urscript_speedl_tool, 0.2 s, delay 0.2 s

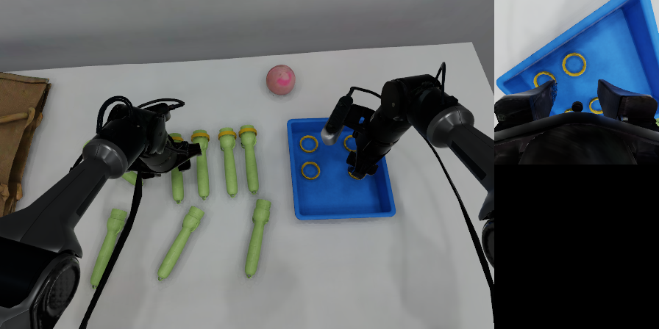R 227 673 299, -3 100 3, -49 1 -87, 53. L -152 694 284, 0 99 12, -97 3 -24, 41. Camera 747, 0 92 39, 100 0 0

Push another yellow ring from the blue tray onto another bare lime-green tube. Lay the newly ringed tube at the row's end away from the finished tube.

speedl(in_tool([0.004, 0.002, -0.002, 0.00, 0.00, 0.01]), a=5) # right
rq_move(121) # right
speedl(in_tool([-0.053, 0.082, -0.017, -0.06, -0.01, -0.68]), a=5) # left
rq_move(148) # left
